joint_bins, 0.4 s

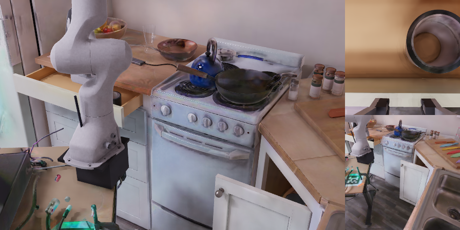R joints 27 30 4 -143 -22 173 107, 362 253 -11, 1 0 -100, -18 -98 0, 34. Camera -1102 -704 856, 81 31 -50, 36 -93 0

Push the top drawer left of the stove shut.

175 155 92 129 124 160 150 113
